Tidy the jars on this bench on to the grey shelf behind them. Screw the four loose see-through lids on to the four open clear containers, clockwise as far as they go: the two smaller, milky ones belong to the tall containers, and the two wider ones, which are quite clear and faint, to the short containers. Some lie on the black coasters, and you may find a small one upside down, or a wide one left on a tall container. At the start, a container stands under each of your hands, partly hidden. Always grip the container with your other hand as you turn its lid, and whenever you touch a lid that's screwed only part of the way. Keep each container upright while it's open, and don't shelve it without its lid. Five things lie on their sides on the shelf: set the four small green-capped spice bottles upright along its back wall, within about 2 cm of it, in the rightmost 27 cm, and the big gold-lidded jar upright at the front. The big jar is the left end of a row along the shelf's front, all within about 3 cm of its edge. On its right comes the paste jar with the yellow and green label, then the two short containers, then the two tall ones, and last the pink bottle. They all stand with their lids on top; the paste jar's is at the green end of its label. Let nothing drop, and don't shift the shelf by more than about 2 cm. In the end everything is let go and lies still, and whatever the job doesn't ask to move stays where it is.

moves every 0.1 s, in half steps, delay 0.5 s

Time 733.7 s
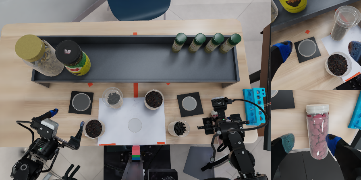C579 R579689257525595520595472513053e577629195 L442662261537550578590500457094e423614171

R507510486492498498500
R508510484492498498500
R507508486494500499500
R508510484493500501500
R508510484493498501500e511488505
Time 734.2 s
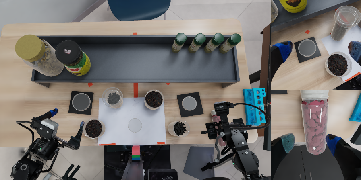C579 R583692252526596513595472515053e579626194 L442662261537550578590500457094e423614171

R506506487e511488505
R503504493
R500504496
hold
hold
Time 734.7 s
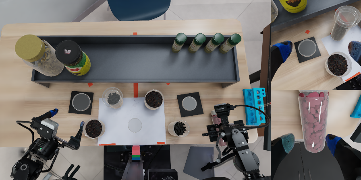C579 R585694249527596507595472517053e580625194 L442662261537550578590500457094e423614171

R499502497
hold
hold
R506520501498500499532
R512536503498502499532
R512534503500502500520
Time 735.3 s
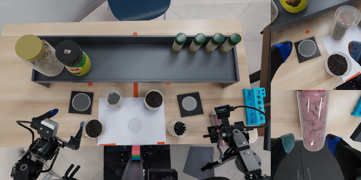C579 R585695248527596507594472518053e581624195 L442662261537550578590500457094e423614171

R506528501
R506524501
R504522500
R505518503
R503512504
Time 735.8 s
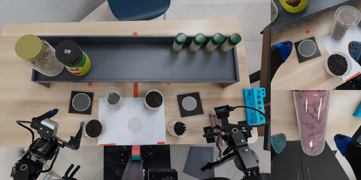C579 R587700248527596506595472517085e580626196 L442662261537550578590500457094e423614171

R501512503
R501514503
R502516501
R502514501
R500508500
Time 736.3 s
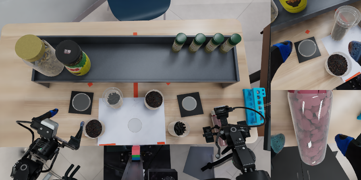C579 R589704248527596506595472517086e579628197 L442662261537550578590500457094e423614171

hold
hold
hold
R499500502500498500460
R499500502500500500460
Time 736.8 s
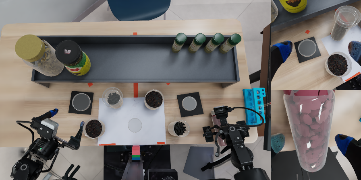C579 R589707248527596506595472517086e578630198 L442662261537550578590500457094e423614171

R499500502500500500469
R498500499500500500486
R498500499500500500486
R498500499500500500486
R498472523513500502490
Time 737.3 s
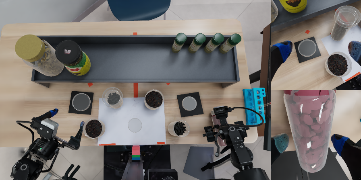C579 R589707248528596506594472517065e578630198 L442662261537550578590500457094e423614171

R494442546526500506490
R498416570539500505490
R501408578543500503490
R496408573542500504490
R495410571542500504490
R497410567542500504490
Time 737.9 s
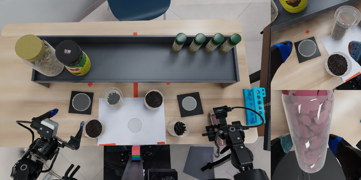C579 R588705250525596510595474516057e578629197 L442662261537550578590500457094e423614171

R495412566544502505490
R494418564544502505490
R492422563543500507490
R493430567541500506490
R495434577544502505490
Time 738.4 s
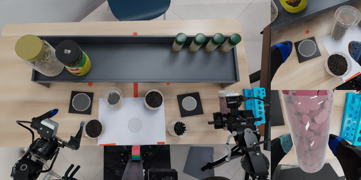C579 R587684267521588542596474506057e580624193 L442662261537550578590500457094e423614171

R494448579542502504490
R496466573536502504490
R498478556525502503490
R498482561529502505490
R498484570536502504490
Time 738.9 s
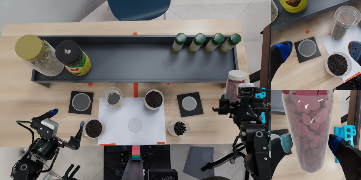C579 R585666283517569570598479497057e578627192 L442662261537550578590500457094e423614171

R499492548525502503490
R498498537526502506490
R498498541535502505490
R496508531539502507490
R499514517539502507490
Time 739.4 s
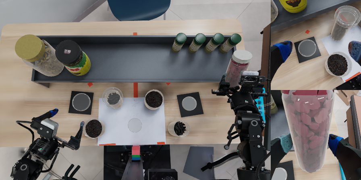C579 R583658302515543589598486490057e574634200 L442662261537550578590500457094e423614171

R500520504537502506490
R503522499531502506490
R504518497520500505490
R504514497510500502490
R502508501507500499490
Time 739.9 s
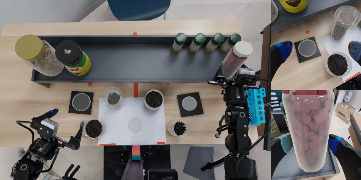C579 R582659309515517598599494486057e568641205 L442662261537550578590500457094e423614171

R502508501
R499510502
R501510503504500500490
R500510500
R500510500
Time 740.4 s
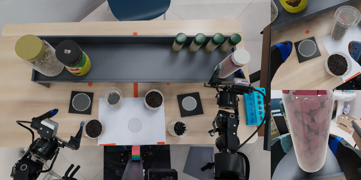C579 R583664308515502599599500485057e563644207 L442662261537550578590500457094e423614171

R500508500
R499508497
R499508497
R498506499
R498506499
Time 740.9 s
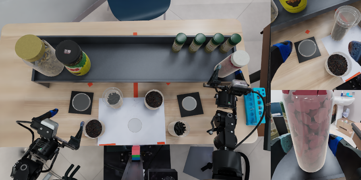C579 R583665309515497599599500485057e562645209 L442662261537550578590500457094e423614171

R498506499
R498506499
R500504500
R500504500
R500504500
R500504500
R499504497
R499504497
R499504497
R499504497
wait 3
R501504498497500501538
R500502500497500501538
R502490501504500500528
R506476507510502498508
R506482507505502498500
R505490504
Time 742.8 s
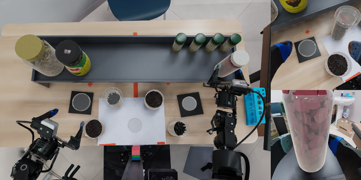C579 R582667309514501599599500486066e562645209 L442662261537550578590500457094e423614171

R502494501
R495492473 L521520508504498500500
R490490447501498498500 L541540517511498501500
R492498452 L536534513507498499500
R479496459493494497500 L532534517507496499500
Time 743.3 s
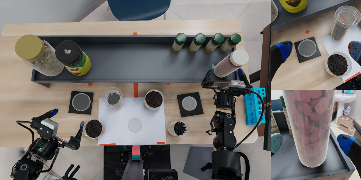C579 R582667308514500599599500486093e562645208 L442662261537550578590500457094e423615171

R466490460489490495500 L538544522509496500500
R470496466491492496500 L536540517506498496500
R458500471487488494500 L532528513506498496500
R442500473483482490500 L538526509509496500500
R447498477485482491500 L539526503505496498500
